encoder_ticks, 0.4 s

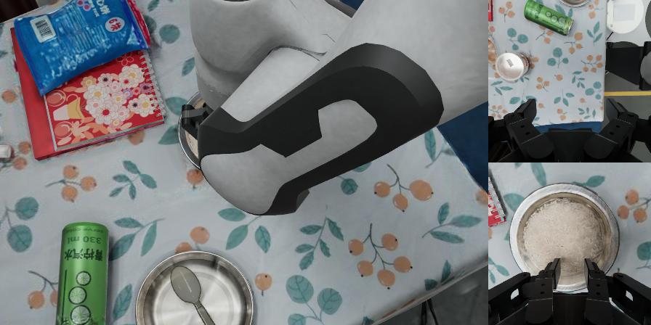R joints -15 14 26 -146 -16 157 6, 442 -145 57, 0 0 -100, -44 -90 0, 30. L joints 0 -40 1 -155 1 113 46, 323 254 298, -4 1 -100, -100 2 4, 85. Camera 152 3 782, 34 -18 -92, -45 -89 1
1873,2202,2347,390,1870,3836,2113,30,2044,1596,2057,290,2059,3329,2568,85

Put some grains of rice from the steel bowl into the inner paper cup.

1873,2212,2346,397,1868,3837,2115,30,2044,1596,2057,290,2059,3329,2568,85
